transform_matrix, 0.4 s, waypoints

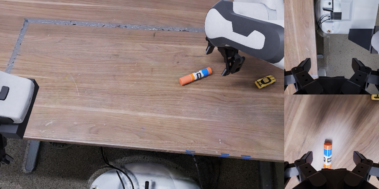R 692 -205 77, -6 11 -99, -85 -53 0, 85. L 324 250 294, -3 1 -100, -100 -1 3, 85. Camera 175 -17 814, 46 5 -89, 10 -99 0
right matrix: 0.529 -0.846 -0.063 0.692 -0.839 -0.533 0.109 -0.205 -0.126 -0.005 -0.992 0.077; gripper: 0.085
left matrix: 0.005 -1.000 -0.031 0.324 -1.000 -0.005 0.014 0.250 -0.014 0.031 -0.999 0.294; gripper: 0.085

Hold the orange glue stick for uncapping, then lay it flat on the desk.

right matrix: 0.499 -0.862 -0.091 0.694 -0.849 -0.507 0.148 -0.181 -0.174 0.003 -0.985 0.066
